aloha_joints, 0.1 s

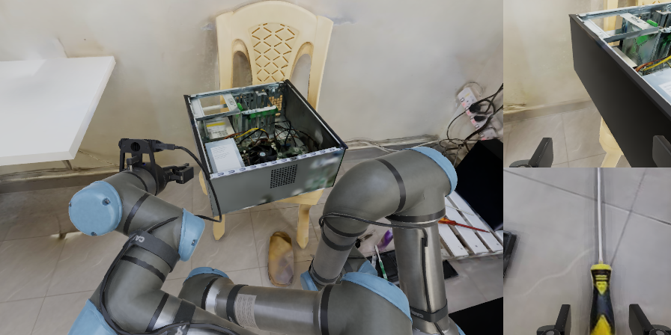R joints -66 -129 -144 -13 83 172, 315 -273 81, -22 -23 -95, -55 83 -7, 54. L joints -14 -31 -128 -92 36 66, 377 293 669, 84 -2 -54, -1 -100 2, 88. Camera -91 49 1167, 69 5 -72, 7 -100 0
[-0.236, -0.548, -2.226, -1.609, 0.625, 1.160, 1.00, -1.159, -2.243, -2.511, -0.232, 1.445, 2.994, 0.61]

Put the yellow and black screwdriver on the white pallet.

[-0.236, -0.548, -2.226, -1.609, 0.625, 1.160, 1.00, -1.150, -2.300, -2.511, -0.182, 1.446, 3.014, 0.62]
